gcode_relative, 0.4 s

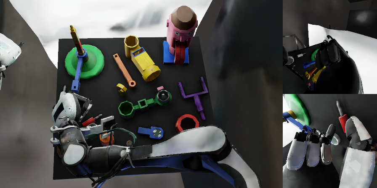R 405 146 25, -3 3 -100, -85 -53 1, 32, tips 42 94 61, 44 38 67, 24 70 -1, 38 69 -17, 50 68 -32. L 501 358 159, -10 11 -99, 97 -19 -12, 97, tips 19 -127 78, 16 -4 80, 20 -72 15, 37 -71 4, 53 -69 -8. Camera 150 -3 854, 37 -2 -93, -3 -100 0

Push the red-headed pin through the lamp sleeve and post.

T1 G91 G1 X-0.1 Y0.2 Z-9.8 A0.0 B0.0 C0.0 S28.6
